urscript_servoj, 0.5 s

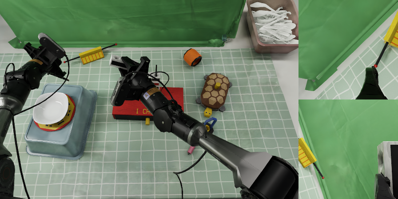R joints 46 98 -71 33 -19 -90, 397 61 305, 81 57 -11, 37 -36 85, 26. L joints 4 93 -72 -8 16 54, 494 324 231, 84 1 -54, -39 -69 -61, 30. Camera 6 -30 848, 45 2 -89, 2 -100 -2
servoj([0.8044, 1.7041, -1.2315, 0.5726, -0.3293, -1.5713]) # right
rq_move(189) # right
servoj([0.0709, 1.6284, -1.2643, -0.1447, 0.2711, 0.9402]) # left
rq_move(179) # left

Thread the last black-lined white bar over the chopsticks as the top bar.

servoj([0.7617, 1.7046, -1.1400, 0.4435, -0.4772, -1.6505]) # right
rq_move(255) # right
servoj([0.0326, 1.8840, -1.5042, 0.1041, 0.3371, 0.8667]) # left
rq_move(182) # left
